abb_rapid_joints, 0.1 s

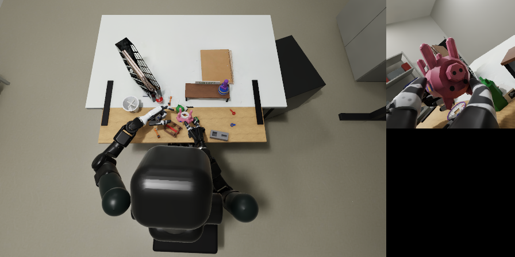R joints -7 -3 32 -13 34 17 -30, 420 -3 126, 73 63 26, 62 -46 -63, 55, tips 10 32 210, 16 100 204, -3 55 138, -25 64 135, -47 75 136. L joints -31 35 -34 8 -21 0 -16, 446 88 119, -7 -99 14, 97 -10 -21, 65, tips 4 33 181, 14 146 185, 25 88 133, 47 96 126, 69 107 120. Camera 31 -35 1120, 32 0 -95, 4 -100 1
T_ROB_R: MoveAbsJ [-6.6,-2.6,32.0,-13.4,33.9,17.5,-29.8], vmax, fine, tool0;
T_ROB_R: g_MoveTo 54.8;
T_ROB_R: Set_thumb [10.3,32.0,210.5];
T_ROB_R: Set_index [15.7,100.4,203.6];
T_ROB_R: Set_middle [-2.5,54.6,137.7];
T_ROB_R: Set_ring [-25.3,63.6,135.3];
T_ROB_R: Set_little [-47.3,75.0,135.5];
T_ROB_L: MoveAbsJ [-30.8,35.5,-33.5,8.0,-20.7,-0.5,-16.3], vmax, fine, tool0;
T_ROB_L: g_MoveTo 64.6;
T_ROB_L: Set_thumb [4.3,32.7,180.6];
T_ROB_L: Set_index [14.4,145.6,185.4];
T_ROB_L: Set_middle [25.2,88.3,133.3];
T_ROB_L: Set_ring [47.0,95.6,126.1];
T_ROB_L: Set_little [68.8,106.5,120.3];

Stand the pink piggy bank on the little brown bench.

T_ROB_R: MoveAbsJ [-6.8,-3.4,31.9,-13.4,33.8,17.3,-30.3], vmax, fine, tool0;
T_ROB_R: g_MoveTo 9.5;
T_ROB_R: Set_thumb [10.4,31.7,210.5];
T_ROB_R: Set_index [15.5,99.8,203.6];
T_ROB_L: MoveAbsJ [-30.1,31.0,-34.0,8.5,-20.8,-1.7,-14.9], vmax, fine, tool0;
T_ROB_L: g_MoveTo 71.6;
T_ROB_L: Set_thumb [4.5,33.5,181.2];
T_ROB_L: Set_index [14.5,144.9,185.5];
